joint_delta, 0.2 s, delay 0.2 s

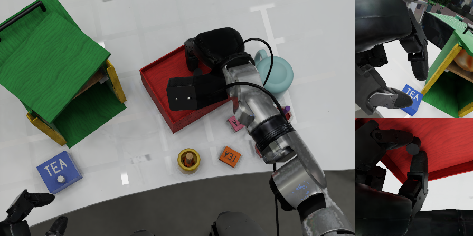R joints -52 -10 24 53 -48 10 12, 410 -57 82, -9 25 -96, 94 33 -1, 17, tips -8 75 127, -4 100 126, -47 46 60. L joints 34 15 29 -43 23 11 -18, 199 232 178, 46 -49 -74, -88 -31 -35, 28, tips 2 -66 128, 2 -100 134, -43 -44 60. Camera 124 45 951, 23 -5 -97, -20 -98 0

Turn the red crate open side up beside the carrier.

R504492501462497515527483m500500500 L500500500500500500500507t500499500i500501500
